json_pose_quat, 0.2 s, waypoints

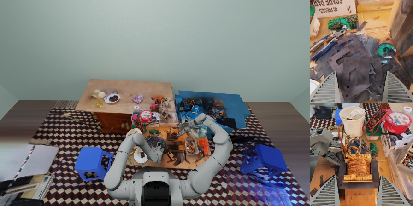R 538 -253 275, 3 57 -82, 100 -9 -2, 100. L 446 -45 48, 53 -3 -85, -16 -99 -6, 113. Camera -69 18 1460, 65 -2 -76, -1 -100 2
{"right": {"position": [0.538, -0.253, 0.275], "rotation": [0.210, -0.708, -0.640, -0.212], "gripper": 0.100}, "left": {"position": [0.446, -0.045, 0.048], "rotation": [0.008, -0.957, 0.085, -0.277], "gripper": 0.113}}

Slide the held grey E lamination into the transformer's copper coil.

{"right": {"position": [0.537, -0.249, 0.275], "rotation": [0.209, -0.709, -0.639, -0.213], "gripper": 0.096}, "left": {"position": [0.444, -0.047, 0.044], "rotation": [0.007, -0.957, 0.088, -0.277], "gripper": 0.114}}
